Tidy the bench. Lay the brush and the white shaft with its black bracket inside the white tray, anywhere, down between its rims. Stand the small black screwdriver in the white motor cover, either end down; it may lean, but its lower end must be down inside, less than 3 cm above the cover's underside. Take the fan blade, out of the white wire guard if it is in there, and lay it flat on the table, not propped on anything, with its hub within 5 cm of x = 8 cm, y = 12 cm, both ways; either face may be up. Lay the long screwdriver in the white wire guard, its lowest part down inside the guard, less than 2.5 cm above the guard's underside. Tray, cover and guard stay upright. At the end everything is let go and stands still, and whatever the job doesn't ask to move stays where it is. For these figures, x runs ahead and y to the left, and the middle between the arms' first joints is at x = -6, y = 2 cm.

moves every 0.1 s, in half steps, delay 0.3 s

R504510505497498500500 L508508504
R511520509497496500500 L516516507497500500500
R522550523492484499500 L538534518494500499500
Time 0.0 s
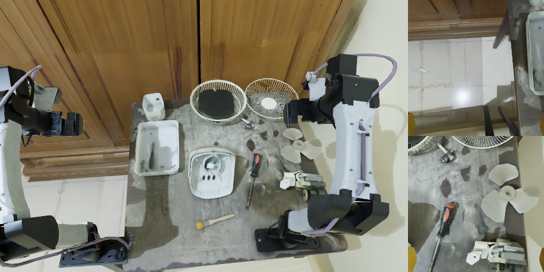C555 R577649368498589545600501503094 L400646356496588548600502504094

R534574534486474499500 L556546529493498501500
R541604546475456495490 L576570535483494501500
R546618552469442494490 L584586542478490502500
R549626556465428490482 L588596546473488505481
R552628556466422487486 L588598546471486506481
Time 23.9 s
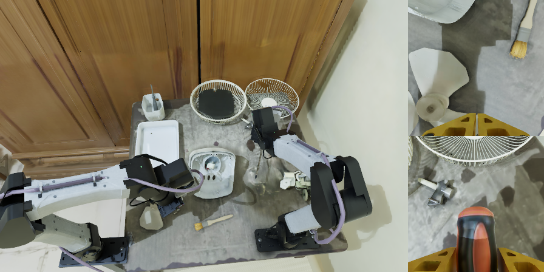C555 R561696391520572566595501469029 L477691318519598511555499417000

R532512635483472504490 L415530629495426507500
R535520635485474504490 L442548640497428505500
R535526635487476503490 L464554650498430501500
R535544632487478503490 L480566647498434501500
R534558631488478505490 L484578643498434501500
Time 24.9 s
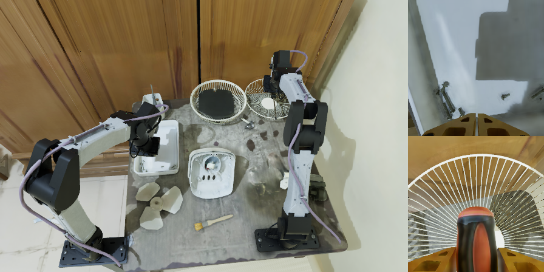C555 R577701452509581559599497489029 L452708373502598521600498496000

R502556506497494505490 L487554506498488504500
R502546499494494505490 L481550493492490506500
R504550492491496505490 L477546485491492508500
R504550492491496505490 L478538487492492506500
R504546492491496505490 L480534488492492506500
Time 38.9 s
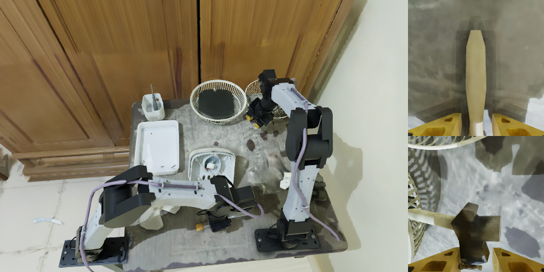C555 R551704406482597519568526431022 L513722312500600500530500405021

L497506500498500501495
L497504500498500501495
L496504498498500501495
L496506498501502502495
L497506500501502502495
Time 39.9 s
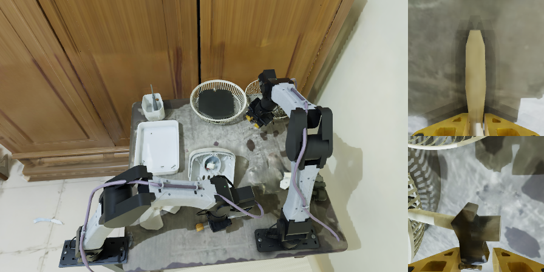C555 R551704406482597519568526431022 L513722312500600500530500405010

L497506500
L496506498
L496506498
L497504500
L497504500
L497504500
L497506500
L497504500
L497504500
L496504498
L496504498
L497500500
L497494500
L499488498
L500484500
L501482502
L501484502
L503484500
L508484501
L508484501
L508484501
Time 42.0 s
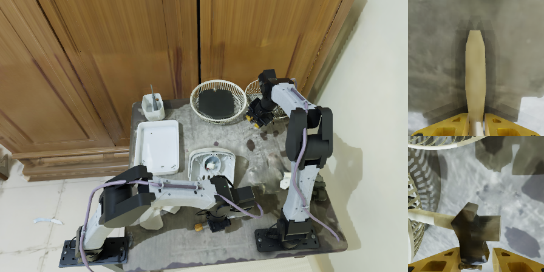C555 R551704406482597519568526431022 L512722311499600500530500405011

L508484501
L514484504
L514484504502500493500
L517484504502500493500
L514486504502500493500
L513486503
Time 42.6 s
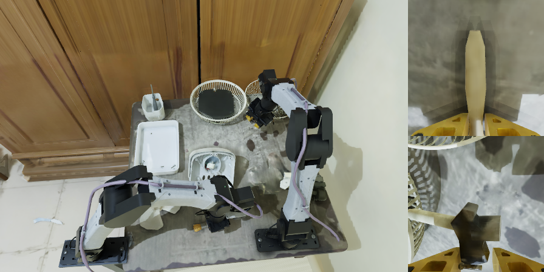C555 R551704406482597519568526431022 L511722311497600499530500405011

L506490501
L504492502
L504492502
L504492502
L504492502
L503492500
L504492499
L503492500
L503492500
L503494500
L501496502
hold
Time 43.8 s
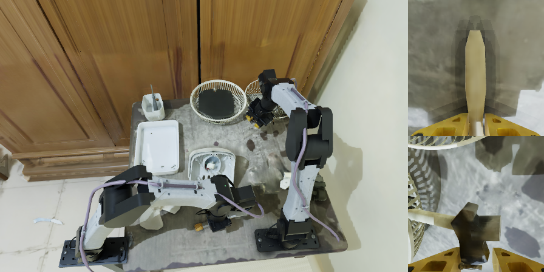C555 R551704406482597519568526431022 L512721311499600500530500405011

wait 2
R492492499 L487492497501498502500
R485484497 L476484496501496502500
R457468492502502499490 L441462497500488503500
R431454490503506500490 L405452499497478505500
R390450480504508499490 L373442510498464507500
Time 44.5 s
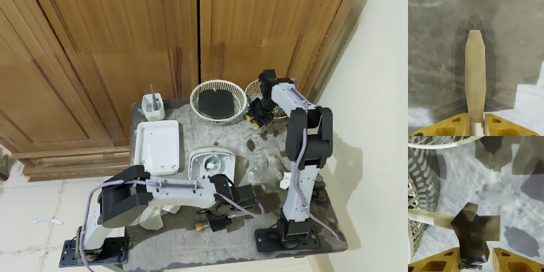C555 R551704405482597518568526431022 L513719312501600500530500405011

R369448477507512499490 L356436524496454508500
R360462473507516499490 L351438543496444508500
R363472473508522501490 L357446557496440508500
R368488472506524501490 L368462579496436508500
R369500477506526501490 L375474594494434508500
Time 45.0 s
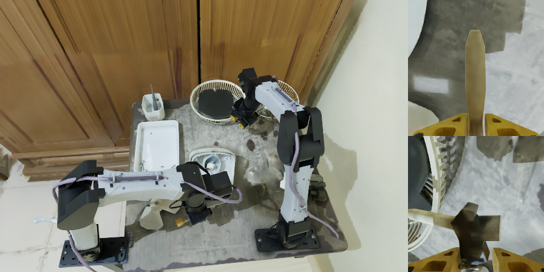C555 R532700402481597516568525431022 L494703314503600501545500411011

R382514484504524499490 L388490612492434509500
R399524485503522497490 L400498620492436509500
R431520492503518497490 L423504632494438505500
R453510500506516498490 L437514643494440505500
R477500506506512498490 L445536643490440506500
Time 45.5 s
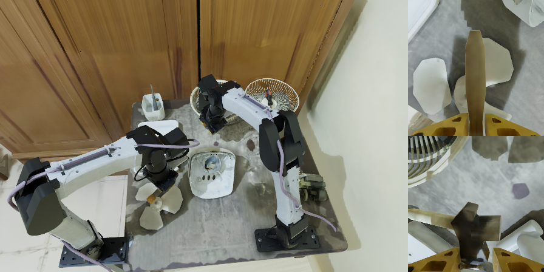C555 R504700394481597518563526426022 L468691335503600502580499440011

R489496509507508499490 L450550643488442505500
R494496508506506498490 L456570638490444503500
R494496505506504498490 L461588634491448502500
R494496505506502498490 L472614607491454502500
R495498504506502498490 L481632581490460503500
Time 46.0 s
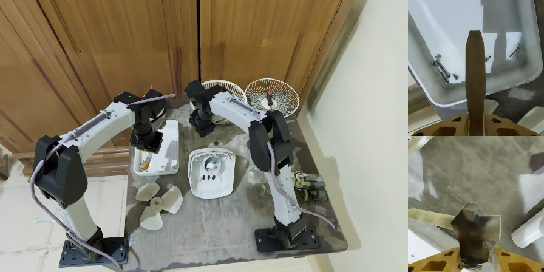C555 R497702393483597518558525423022 L455692367502600504598499478011

R494498502 L490624537487470503500
R496498501 L493610514488480502500
L492586496490488503500
L489584481485492504500
L485576473481492505500
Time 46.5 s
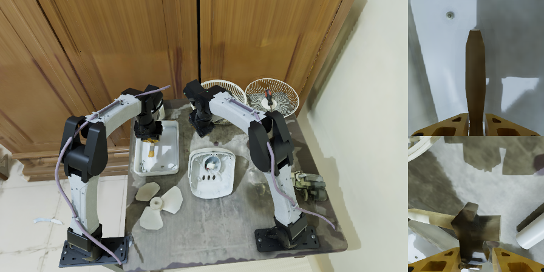C555 R496702394483596520557526422022 L452710388502600506600498503011

L486566470481494505500
L487556472481494505500
L487554475484494506500
L487552475484496506528
L487554475484496506528
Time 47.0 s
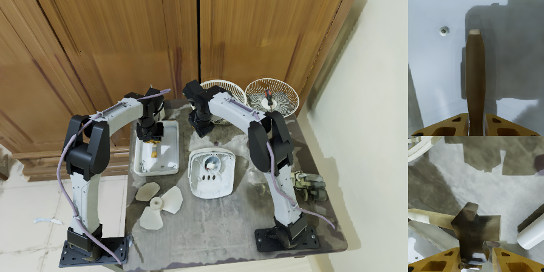C555 R496702394484596521557527422022 L452714389503600508600497505011

L489546478485496504513
L493526488491496502500
L496508495
hold
hold
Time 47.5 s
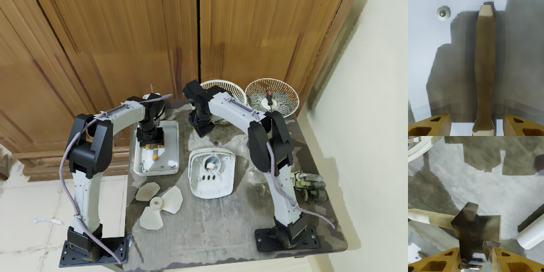C555 R496702394484596521557527422022 L451721386500600501600500507038

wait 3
L501486502503502500500
L501476502506502498500
R488500505 L501450504512502495500
R478500511503500503490 L502426506517502496500
R444500526511500509490 L492390499525504495500
R419504534517502514490 L480366485529504497500
R387506521516504516490 L451364457531508500517
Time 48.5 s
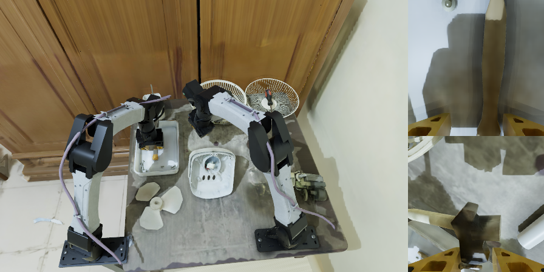C555 R495702394483596522557527423022 L450720386500600501600500508038

R375508500512506514490 L427374438531510506517
R376516463500508503490 L408396421530512508531
R388524432487508490490 L401408419535514510524
R421550430480510483490 L400418414535516510527
R445568450483512483490 L401420416535518510517
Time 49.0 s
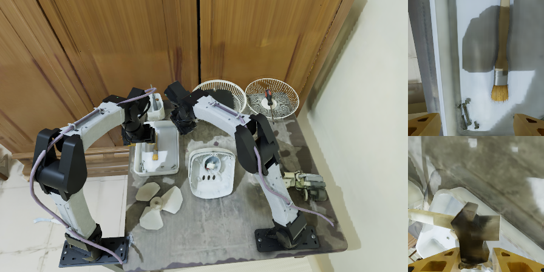C555 R474701397473591531555541427022 L442699377503599516600496507061

R478576480488512486490 L412430425532516510508
R498572504495510491490 L424438431526516509500
R509556514501508494490 L449458449515516508500
R510544512502506496490 L469470463509516505500
R519542505498504491490 L490484482504516502500
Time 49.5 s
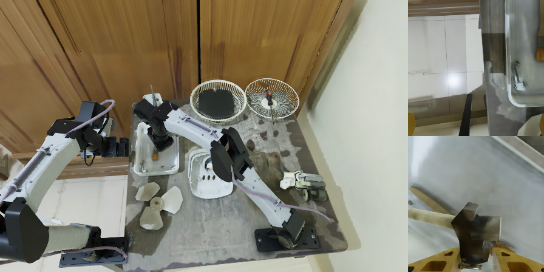C555 R458711383482596520557527422022 L421684359500593537600498504094

R520530502498504491490 L498490488501512502500
R517524504498504491490 L505492496503510500500
R518524503496504493490 L505492496503508500500
R517522504498502494517 L505492496503506500500
R515522503498502494518 L503490497503506500500
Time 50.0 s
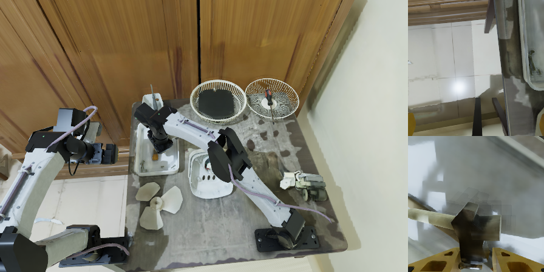C555 R457715385481596522555529422022 L415681353499591541600501500094

R517522502496502493514 L503490497
R514516504498502494500 L503492497
R511512504 L500494500
R507504505 L500494500
L501496502
